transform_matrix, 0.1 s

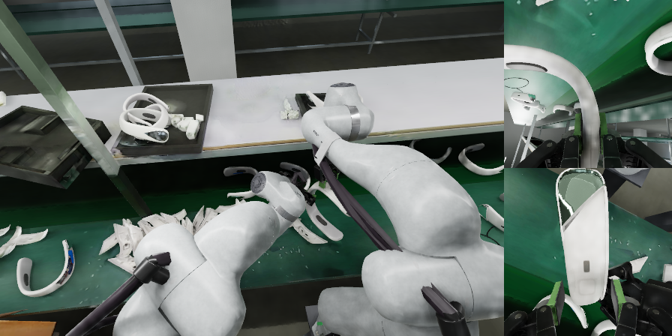R 399 -287 385, -27 -2 -96, -46 88 11, 56. L 432 -251 251, 25 -66 -71, 86 49 -15, 20. Camera -81 21 1073, 64 -4 -76, -10 -99 -3
right matrix: -0.847 -0.459 -0.267 0.399 -0.471 0.882 -0.024 -0.287 0.246 0.106 -0.963 0.385; gripper: 0.056
left matrix: -0.446 0.860 0.248 0.432 0.574 0.488 -0.658 -0.251 -0.687 -0.151 -0.711 0.251; gripper: 0.020

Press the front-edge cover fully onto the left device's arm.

right matrix: -0.848 -0.460 -0.265 0.399 -0.471 0.882 -0.024 -0.287 0.245 0.104 -0.964 0.385
left matrix: -0.450 0.858 0.248 0.433 0.571 0.490 -0.659 -0.251 -0.687 -0.156 -0.710 0.252; gripper: 0.000
